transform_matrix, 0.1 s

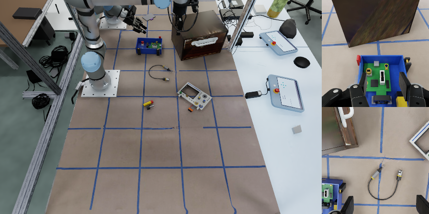R 538 -232 342, -3 -2 -100, 5 -100 2, 88. L 318 8 172, 78 -5 -62, -6 -100 1, 50. Camera 436 -1136 1006, 0 49 -87, 100 -1 0
right matrix: 0.999 0.045 -0.027 0.538 0.044 -0.999 -0.025 -0.232 -0.028 0.023 -0.999 0.342; gripper: 0.088
left matrix: 0.620 -0.062 0.783 0.318 -0.033 -0.998 -0.053 0.008 0.784 0.007 -0.620 0.172; gripper: 0.050

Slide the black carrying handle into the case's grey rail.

left matrix: 0.620 -0.061 0.782 0.343 -0.032 -0.998 -0.052 0.050 0.784 0.008 -0.620 0.235
